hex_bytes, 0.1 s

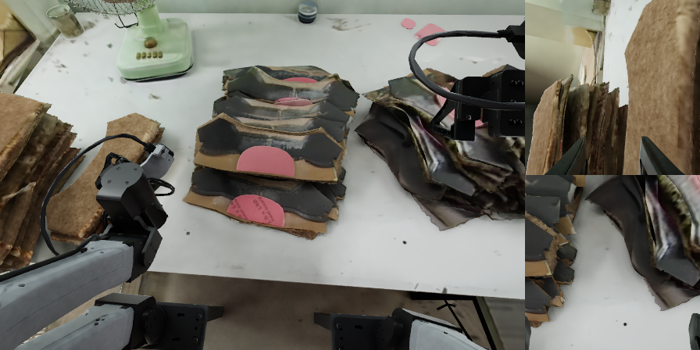R 282 254 210, 2 88 47, 100 1 -5, 98. L -321 429 266, -62 19 76, 32 95 2, 33. Camera 552, -2 88 47, 100 2 0

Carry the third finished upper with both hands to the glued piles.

8008008008008008000007E684480C7E27EE814A61
